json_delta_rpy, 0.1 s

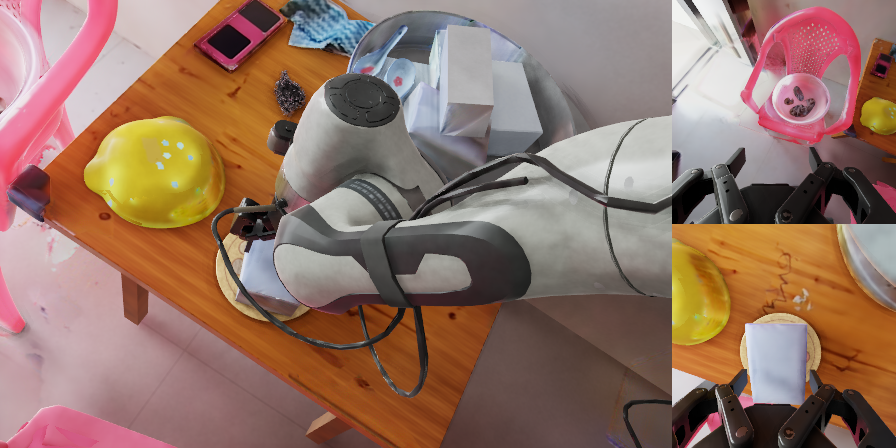R 355 -127 76, -1 0 -100, -10 -100 0, 88. L 343 536 376, 44 0 -90, 0 -100 0, 88. Camera 7 -7 851, 45 -22 -86, 5 -96 27

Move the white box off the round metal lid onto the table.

{"right": {"position": {"x": -0.1, "y": 0.1, "z": -6.1}}}
